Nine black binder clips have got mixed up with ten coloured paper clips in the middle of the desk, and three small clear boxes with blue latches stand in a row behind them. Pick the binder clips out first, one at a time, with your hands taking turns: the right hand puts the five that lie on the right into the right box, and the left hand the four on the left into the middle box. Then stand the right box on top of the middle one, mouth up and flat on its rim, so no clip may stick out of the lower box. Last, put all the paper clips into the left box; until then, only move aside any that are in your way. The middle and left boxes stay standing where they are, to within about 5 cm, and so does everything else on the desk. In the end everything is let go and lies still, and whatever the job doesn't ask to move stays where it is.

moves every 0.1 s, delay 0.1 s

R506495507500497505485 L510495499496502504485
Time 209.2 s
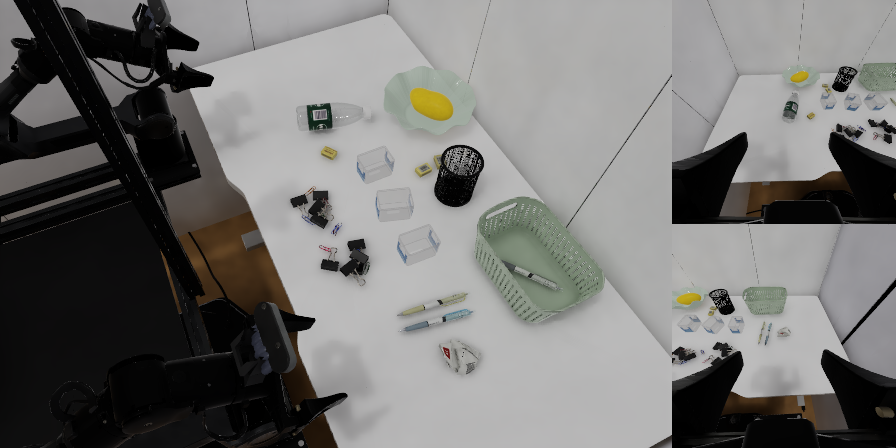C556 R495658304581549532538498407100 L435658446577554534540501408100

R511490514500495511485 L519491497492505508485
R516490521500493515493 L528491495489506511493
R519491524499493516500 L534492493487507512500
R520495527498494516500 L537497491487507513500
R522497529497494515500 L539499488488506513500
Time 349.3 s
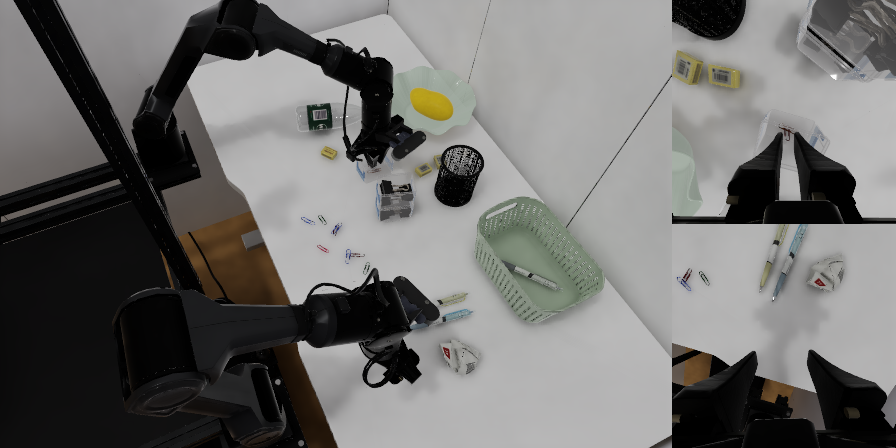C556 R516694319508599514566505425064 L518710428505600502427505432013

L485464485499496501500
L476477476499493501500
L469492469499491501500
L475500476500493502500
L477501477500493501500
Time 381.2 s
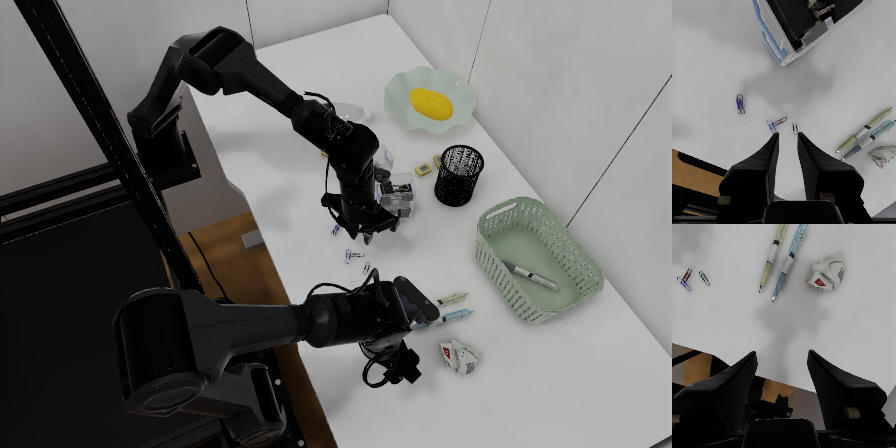C556 R516694319508599514566505425064 L510703374508599493590490458022

L503508490501493501500
L504507490501493501500
L503507492501494501500
L503507493501496501500
L503507494501496501500
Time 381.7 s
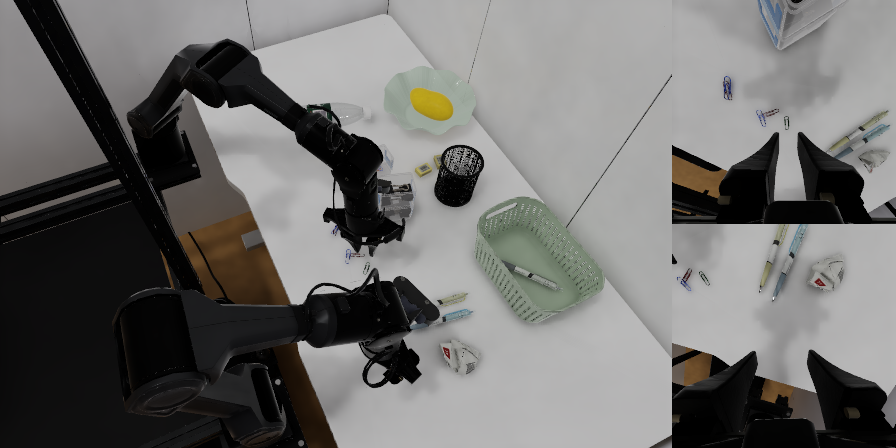C556 R516694319508599514566505425064 L512704369509599492594489467022

L502507494502496501500
L502507494502496501500
L501507496502498501500
L500506500
L500505502
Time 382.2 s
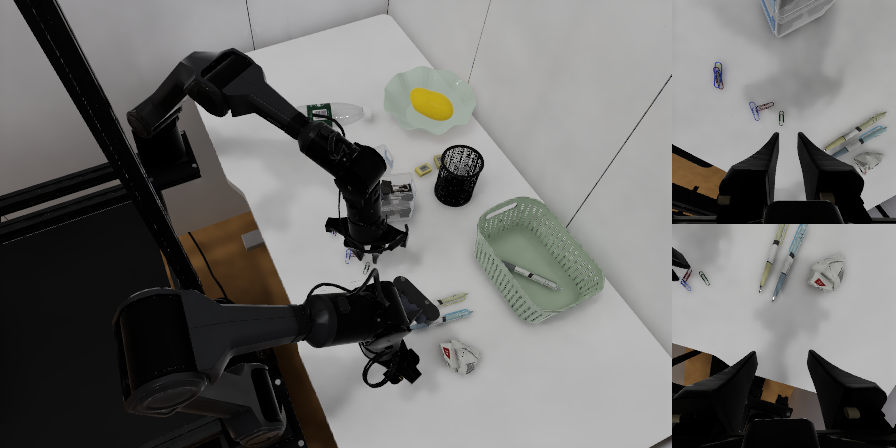C556 R516694319508599514566505425064 L513705366509599492595489471022

L500504502
L500504503
L499504503
L499504502
L499503501
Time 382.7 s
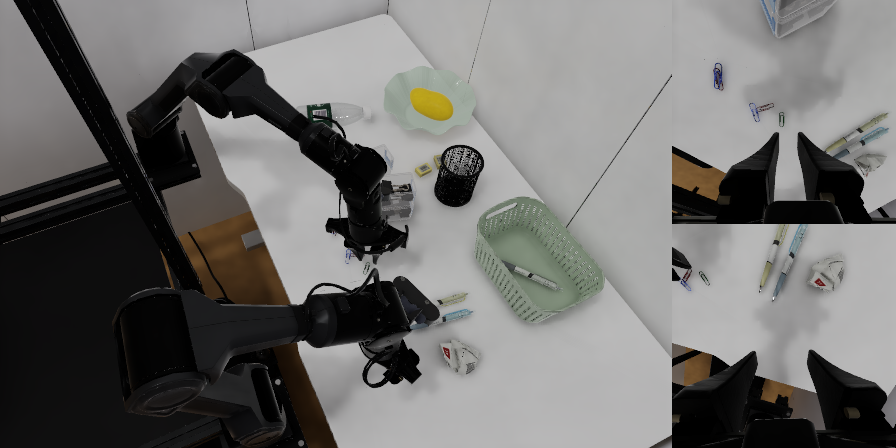C556 R516694319508599514566505425064 L513706367508599493595490471022

hold
hold
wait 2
L500510501501499502500
L500518503502499503500
L500522504502499504500
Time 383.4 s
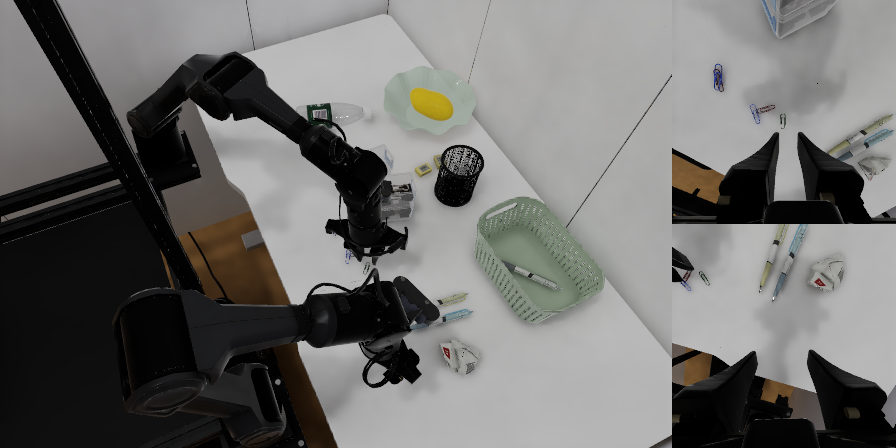C556 R516694319508599514566505425064 L512709367507600495595492471022

L500519504502499504500
L501514503
L502511503
L502510503500499501500
L502510502500499501500
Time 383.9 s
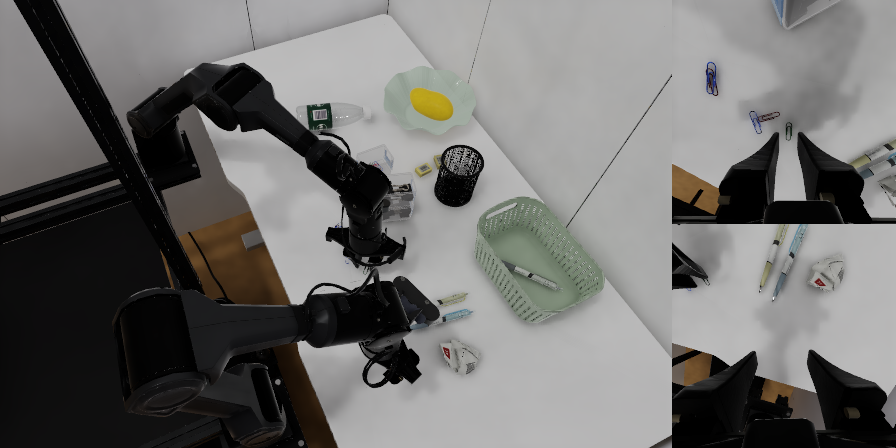C556 R516694319508599514566505425064 L511715368503600497596497471022

L503509502
L503509501500500501500
L504508501
L504505501
L503504502
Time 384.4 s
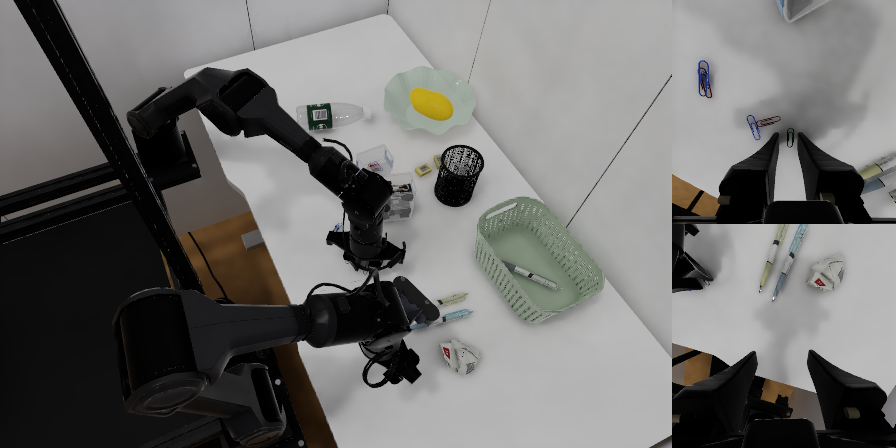C556 R516694319508599514566505425064 L512718368502600498596498471022

L502504502
L502504502
L502504502
L502504502
L502504502
L501503502500499500484
L500503501500500500484
L500503501500500500494
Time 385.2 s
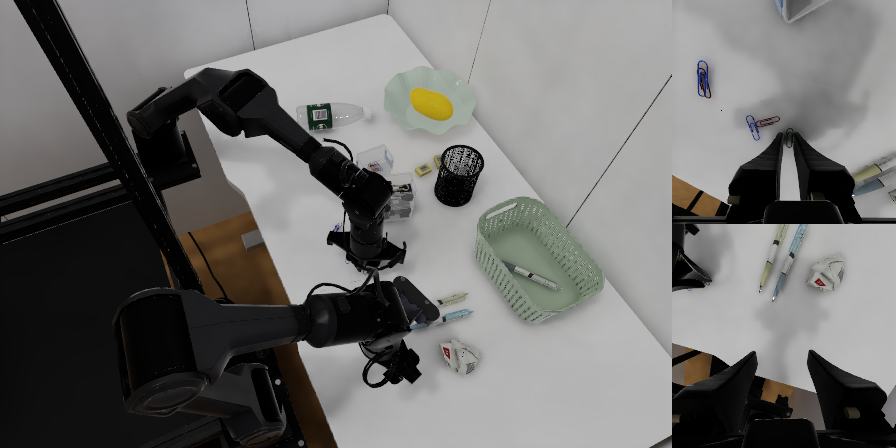C556 R516694319508599514566505425064 L512718368502600498596498471007

L500503500
L500503500
L500502500
L500502501
L500502501
L500502500
L500502500
L500502501
L500502500
L500502500
L500502501
L500484501498500498500
L500465501497500495500
L495455513497504494500
L491446524497508494500
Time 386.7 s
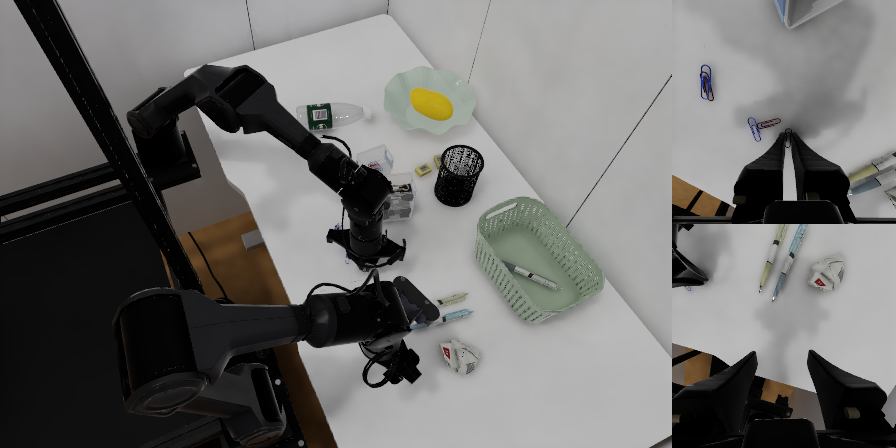C556 R516694319508599514566505425064 L511712371504600497595495469007

L488455532499512495500
L487468536500513496500
L485478538501514498500
L488482539502514499500
L491482539501515499500
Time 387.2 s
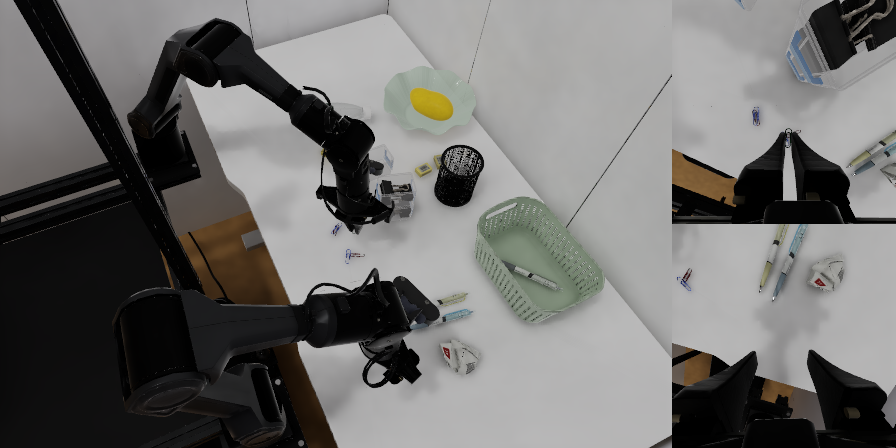C556 R516694319508599514566505425064 L506704388504600498588495453007

L493482539501515498500
L499485539501515498500
L505487539501515498500
L508488539501515498500
L512489538501515499500
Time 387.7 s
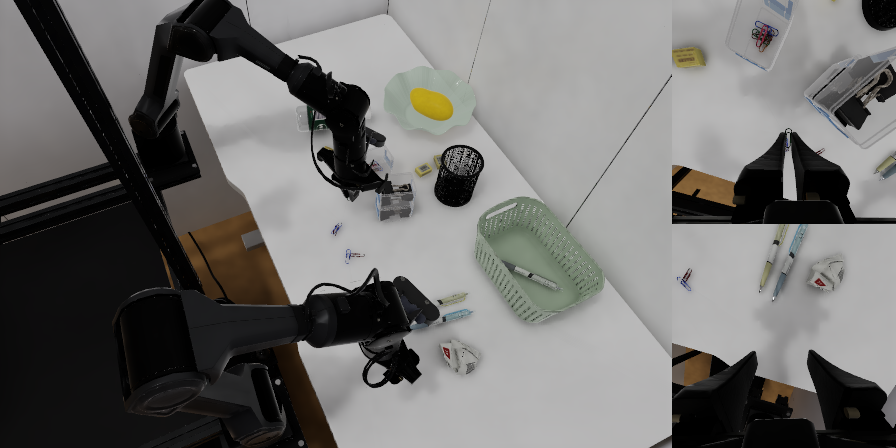C556 R516694319508599514566505425064 L506703404503600499578497437007

L516490537501514499500
L519491535502514499500
L520494534502514500500
L520496534502514501500
L520496535502513501500
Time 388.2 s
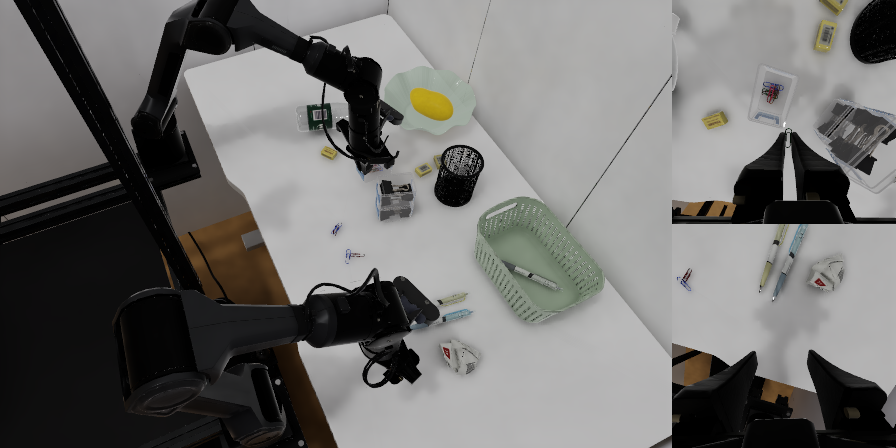C556 R516694319508599514566505425064 L515703422504600501563498422007

L516495526501510500500
L510494517501507500500
L505497506500505500500
L502500499
L501505497
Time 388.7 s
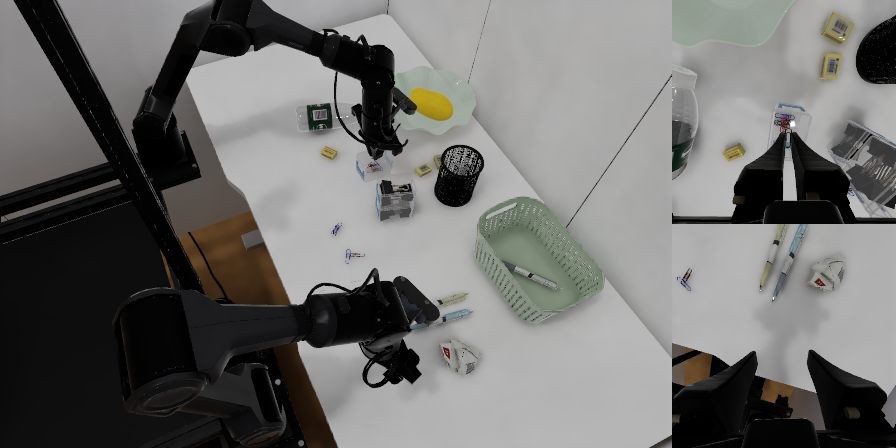C556 R516694319508599514566505425064 L518705429502600501557500418007

L501509497
L500510497
L500509497
L500503497500500499506
L501498496499500499506
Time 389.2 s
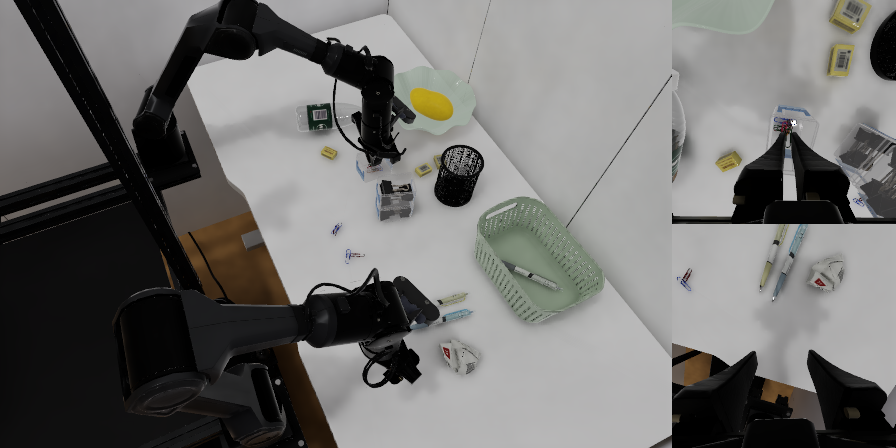C556 R516694319508599514566505425064 L518711428502600501556500417010

L501495497
L501494497
L500494497
L500493496
L501494497
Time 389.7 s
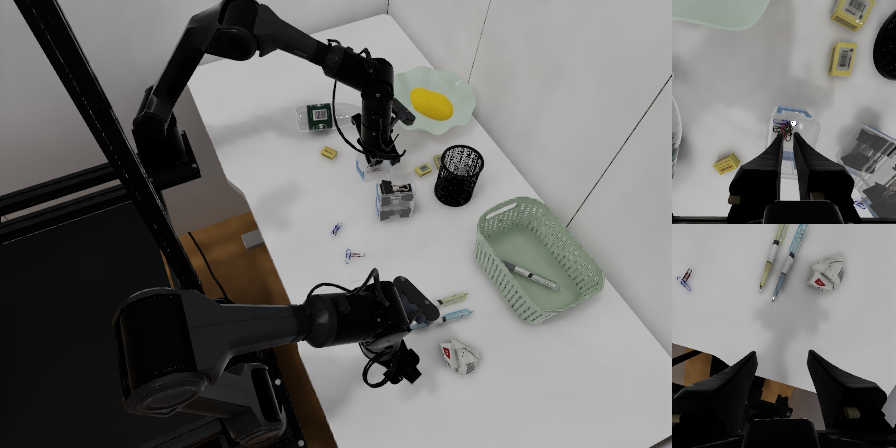C556 R516694319508599514566505425064 L518712428502600501557500418012

L501494498
L500477498
L499460498
L492462485501507499500
L485472472501513499500
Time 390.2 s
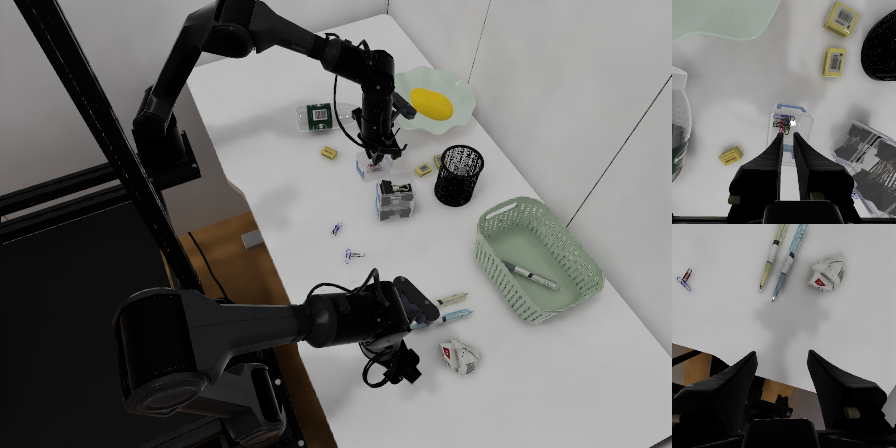C556 R516694319508599514566505425064 L518703428503600501556499417012

L486486473501513500500
L482494471501515501500
L480497469501517501500
L484497474501514501500
L486497470501515500511
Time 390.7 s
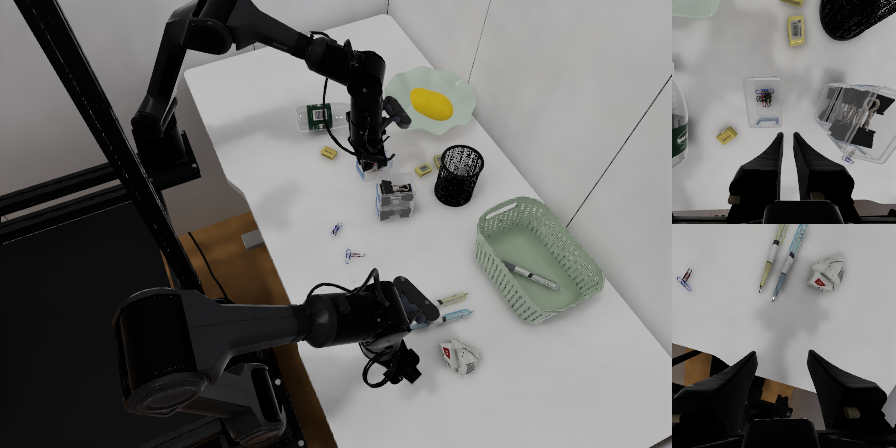C556 R516694319508599514566505425064 L511699414502600500536499407015

L486497467501516499511
L487498470501514499505
L491501467501514499500
L494503464501514498500
L496504463501514498500
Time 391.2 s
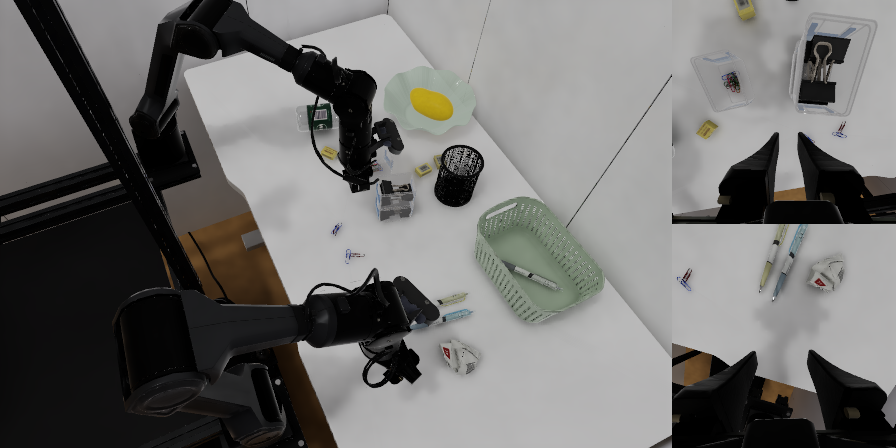C556 R516694319508599514566505425064 L506699401502600499520499402022

L500508461501514498500
L504511461501512499500
L506512464502511499500
L504509475502508499500
L503508480502506500500
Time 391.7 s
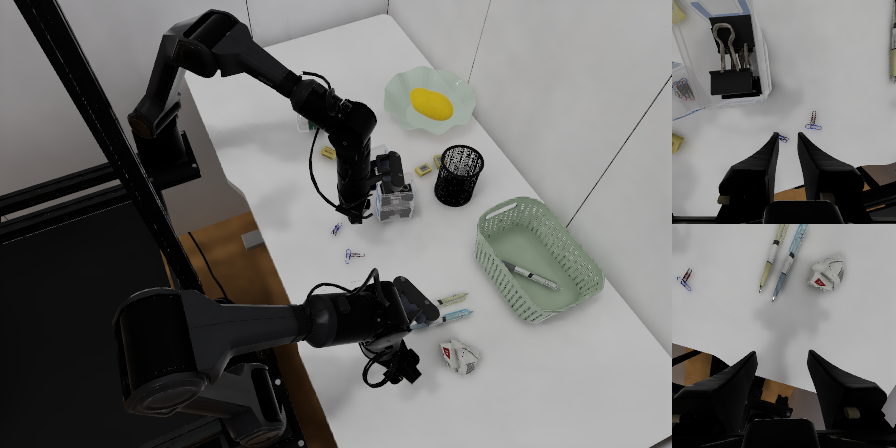C556 R516694319508599514566505425064 L507702386504600498504498400022

L504507483502505500500
L504508484502505500500
L502508486502505500500
L502507488502504500500
L502506490502504500500
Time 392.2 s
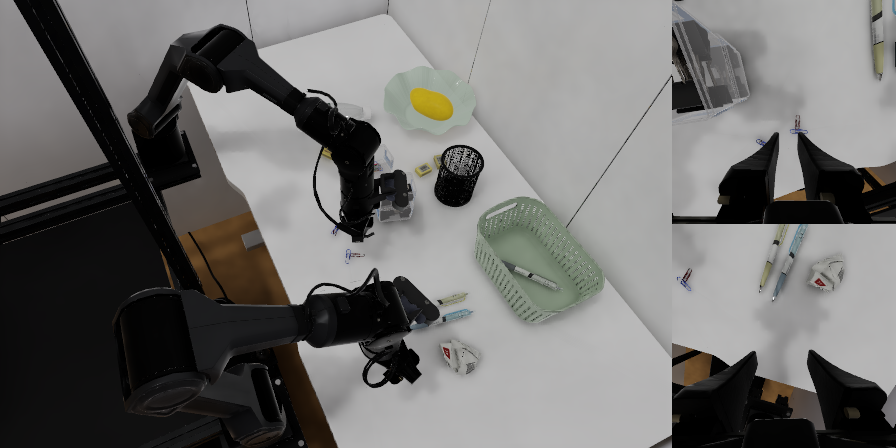C556 R516694319508599514566505425064 L509704379504600497499497400022

L501505492502503500500
L501505492502503500500
L501505492502503500500
L501505494502503500500
L500504497502502500500
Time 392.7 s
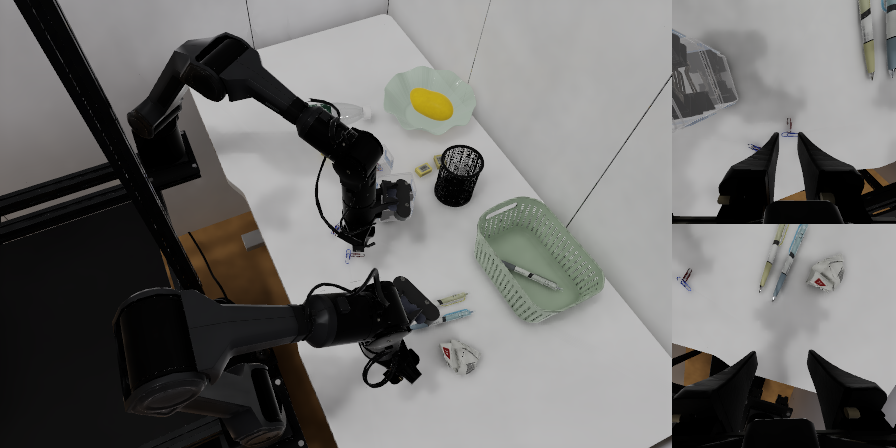C556 R516694319508599514566505425064 L509705376504600497497497400022

L500503499
L500503500
L500502500
L500502500
L500502500
hold
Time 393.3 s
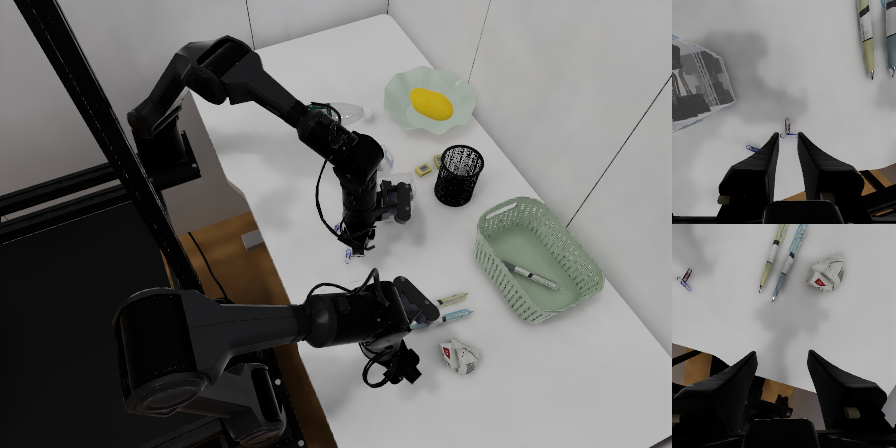C556 R516694319508599514566505425064 L509706375504600499496499400022

hold
hold
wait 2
L500510499501500502500
L500518499502501503500
L500522499502501504500
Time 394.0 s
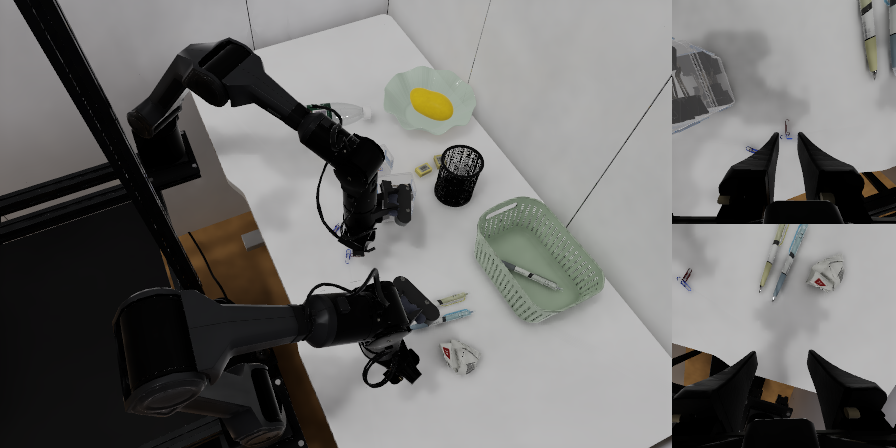C556 R516694319508599514566505425064 L509710375502600500495500400022

L499519499502501503500
L500515499
L500511500
L501510499500500501500
L501510500
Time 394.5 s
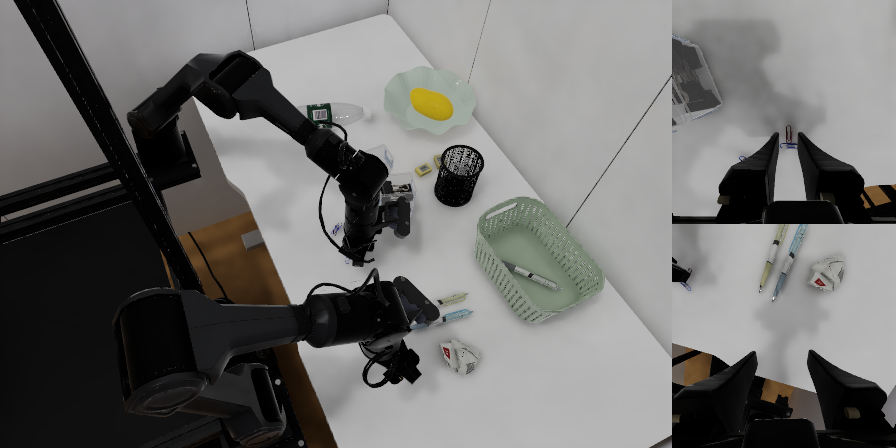C556 R516694319508599514566505425064 L509715375499600502495502400022

L501509500
L502508500
L502508499
L502507500
L502505500
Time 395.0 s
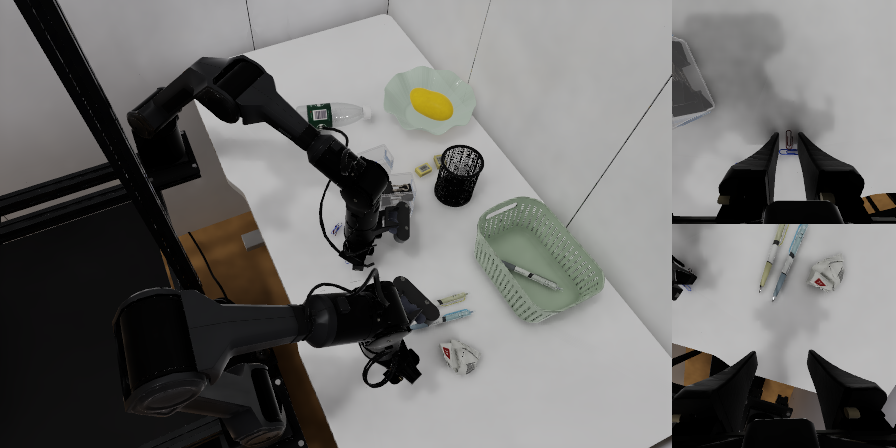C556 R516694319508599514566505425064 L509718375498600503494503400022

L501504500
L501504501
L501504501
L501504501
L501504500500500500484
L501504500500500500484
L500504501500499500494
